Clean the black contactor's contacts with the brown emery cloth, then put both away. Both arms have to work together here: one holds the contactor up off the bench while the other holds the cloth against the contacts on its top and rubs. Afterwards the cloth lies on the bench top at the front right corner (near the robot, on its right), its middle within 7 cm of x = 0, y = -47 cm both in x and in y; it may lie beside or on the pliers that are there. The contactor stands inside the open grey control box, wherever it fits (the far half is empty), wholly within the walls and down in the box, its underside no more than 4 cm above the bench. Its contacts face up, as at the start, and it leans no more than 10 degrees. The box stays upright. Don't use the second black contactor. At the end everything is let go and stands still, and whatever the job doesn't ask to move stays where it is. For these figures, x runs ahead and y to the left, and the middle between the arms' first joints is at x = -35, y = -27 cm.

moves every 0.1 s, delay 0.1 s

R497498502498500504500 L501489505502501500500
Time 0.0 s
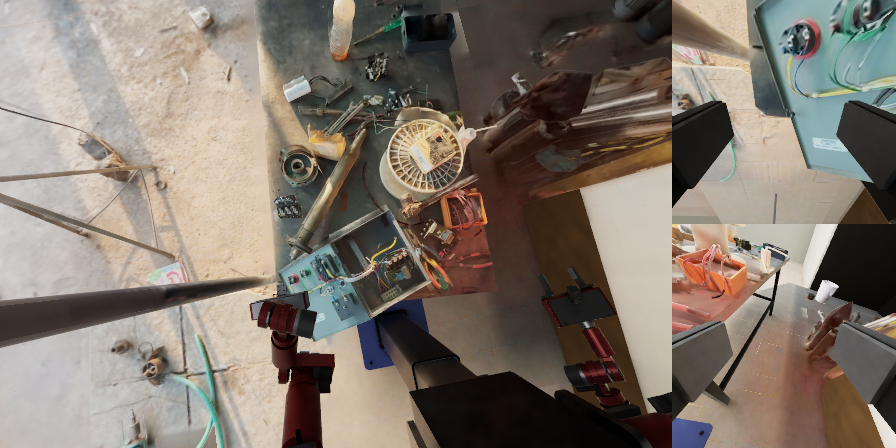C583 R680726240482537591592474529078e706694109 L464727218499600495598502520078e470704175

R494495504497501508500 L502477509505503501500
R491491508496500512500 L503463516508505501500
R489490509495500515500e534506523 L504455520510506501500
R487488510495500515495e532506525 L510457527511506501500
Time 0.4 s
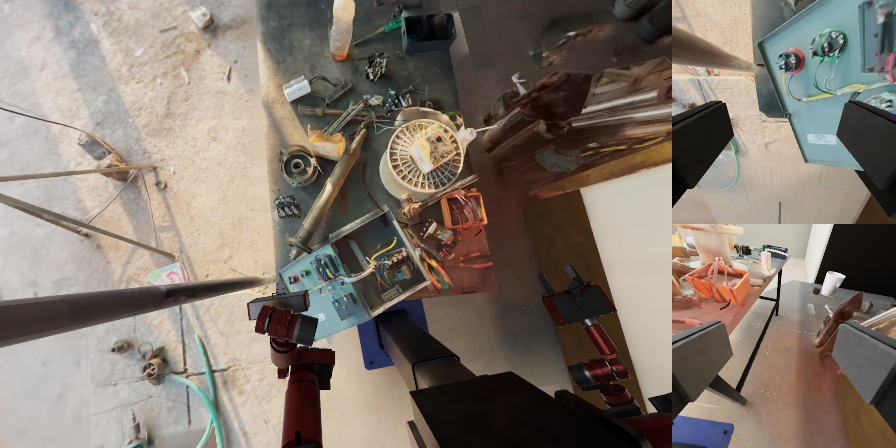C583 R678725242477540589595490529078e712695114 L465716222498600503599501515078e470700180

R488488510495500515495 L515462532512507501500
R488487510495500516500 L522477537510508500500
R488488510495501515500 L528490541509508500500
R488488510495501515495 L530496541508507500500
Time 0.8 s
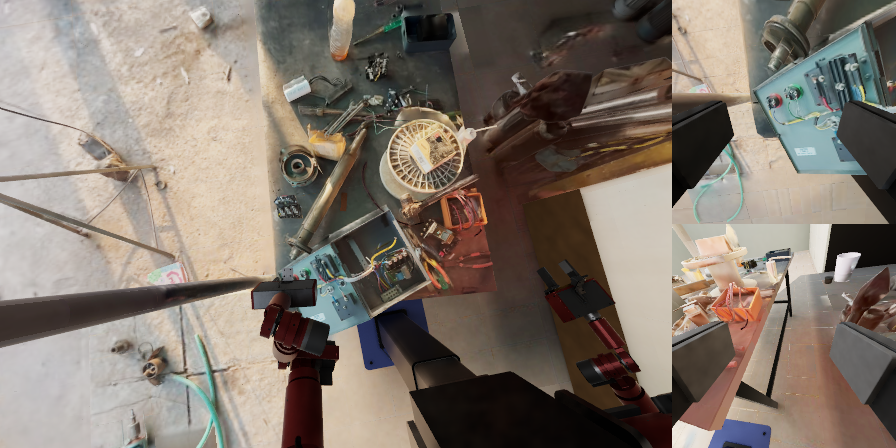C583 R673720246469541586595516527074e724698124 L472703237499598519600500505078e472692189

R488489510495500514495 L530498540507507500500
R489489510495500514500 L530498540507508500500
R489489510495500514500 L530498541508508500500
R489489510495500515495 L529501541508508500500
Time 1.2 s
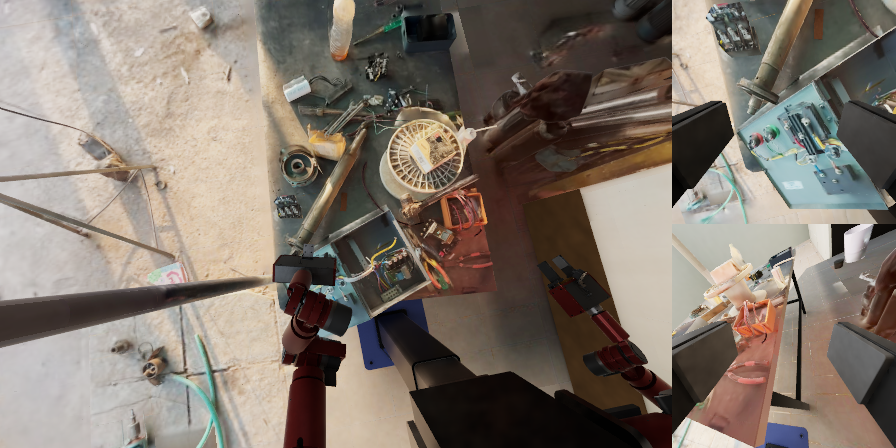C583 R668716250461540583588541522070e739695139 L486702255502595531600500493078e476689192

R488489510495500515495 L529503541508508500500
R489489510495501515500 L523510538507507499490
R489488510495501515500 L518516534505506499490
R489488510494501516495 L514523531504506499484
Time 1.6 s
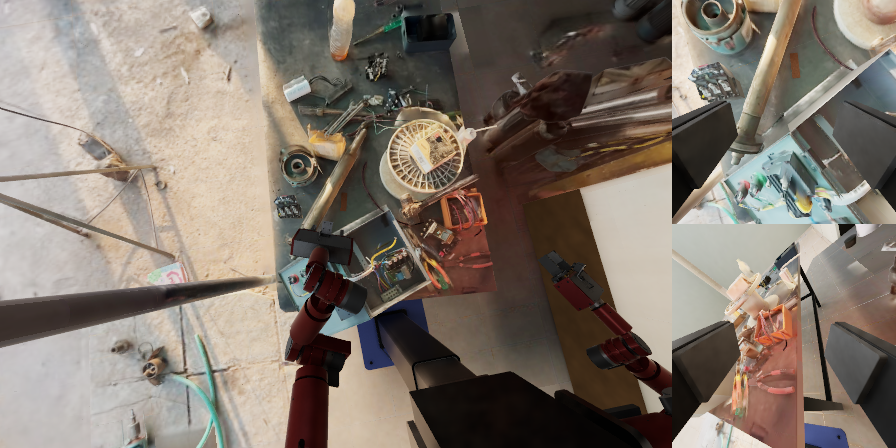C583 R663712254453536580577562517066e742695147 L497705272507590542598500482071e479687194

R489488510494501516495 L512526531505506499487
R489488510495501516500 L511527530504505499483
R488488510495501516500 L511527529504505499486
R489489510494501516495e498504514 L510523526504505499483
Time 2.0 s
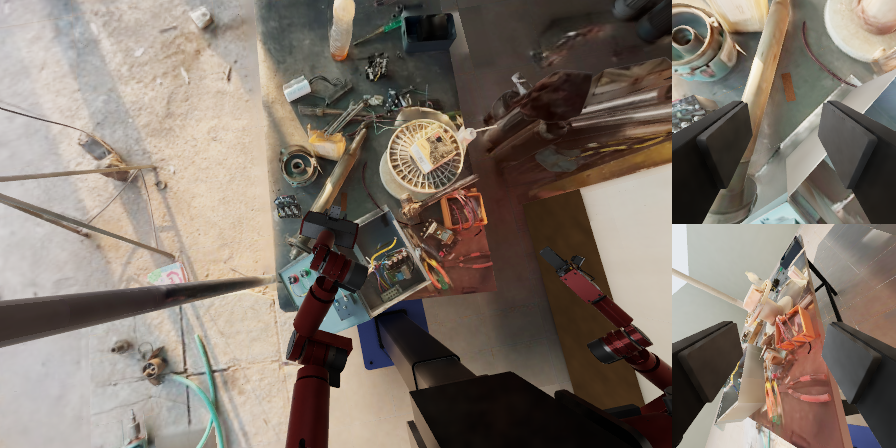C583 R657707258445530578557582508061e740699153 L503716288514586549596500473046e480687194

R489489510494501516495e498504514 L508521522503504499486
R489490510495501515495 L505514515502503500495
R489489510495501516500 L503509509501502500500
R489488510494501516500 L502504505
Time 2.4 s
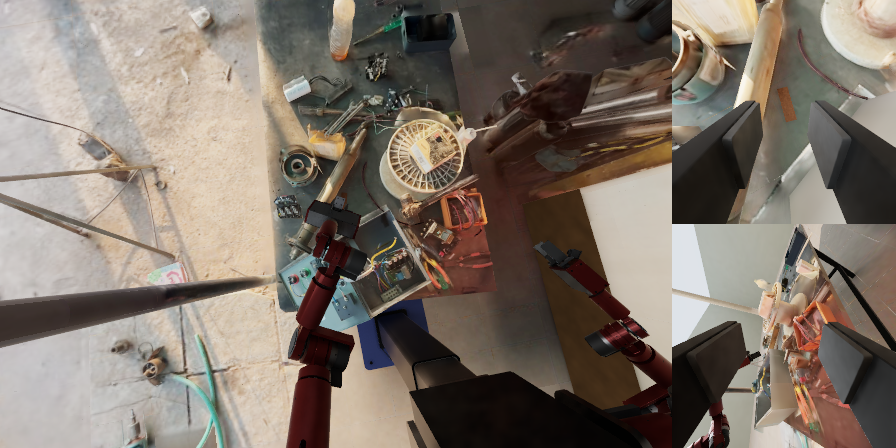C583 R653703262440524576538592501055e738701157 L506722294516584551595501468034e481685195

R489488510494501516500 L501501501
R488488510495501516495
R489489510494502516495
R494493505496501509500
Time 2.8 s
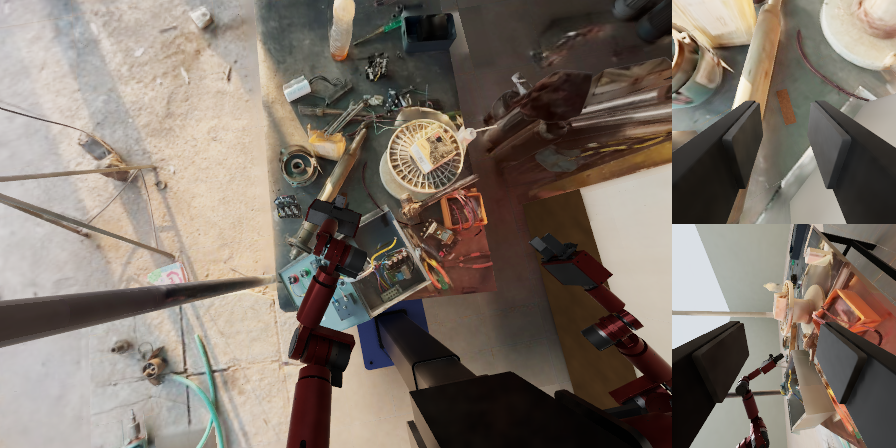C583 R648699266437516576515599492051e733706160 L506723295517584551595501468034e481685196

R498497501e501499503
hold
hold
hold
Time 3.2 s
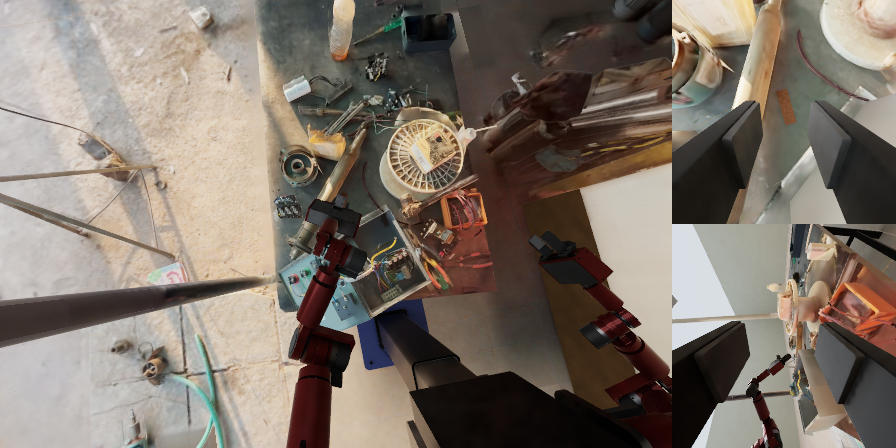C583 R647697267436514576510599490050e732707161 L506723295517584551595501468034e481685196

hold
L501510503499497500500
L502519505499493500500
L505528506498490501500
L506535507498488501500
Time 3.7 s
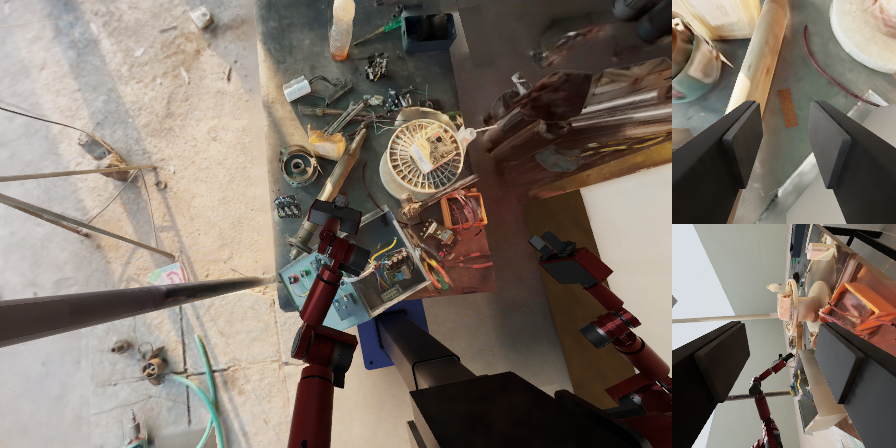C583 R647697267436514576510599490050e732707161 L506728297513585552597501475033e484685196

L506533507498489500500
L506530505497490500500
L505523505498492501500
L504519504499493501500
